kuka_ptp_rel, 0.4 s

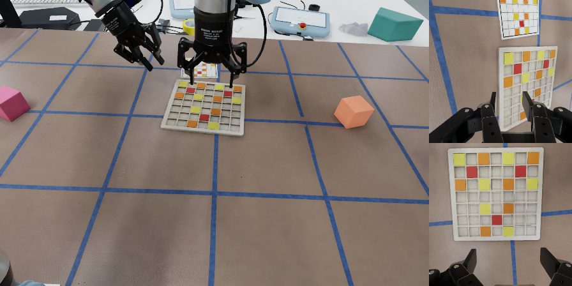R joints 114 -65 91 -117 -90 29, 524 14 134, 0 0 -100, -8 -100 0, 87. L joints -83 -122 -89 -66 58 13, 660 177 100, -5 -54 -84, -7 -83 55, 40. Camera 14 7 500, 67 -1 -75, 3 -100 3

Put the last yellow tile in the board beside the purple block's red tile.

R: GRIP(87.4)
L: PTP_REL {A1 0.09, A2 0.00, A3 0.18, A4 -0.42, A5 -0.03, A6 0.12}
L: GRIP(87.6)
